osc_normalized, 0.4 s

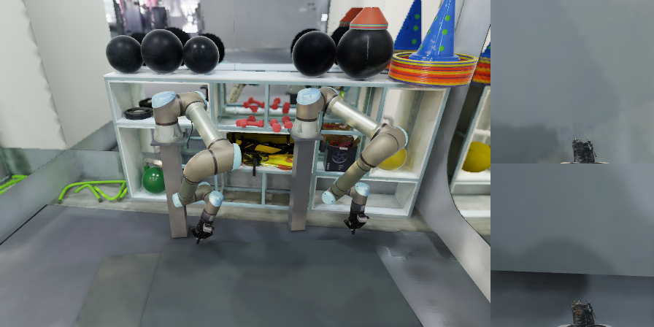R -157 -667 -812, 0 0 -100, 0 100 0, 0. L -176 245 -797, -3 39 -92, -10 92 39, 0. Camera -1486 89 349, 89 -8 -45, -9 -100 0

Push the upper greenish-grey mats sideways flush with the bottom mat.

[0.003, -0.001, -0.001, -0.001, 0.001, -0.003, 1.00, 0.272, -0.037, -0.054, 0.015, 0.015, -0.097, 1.00]
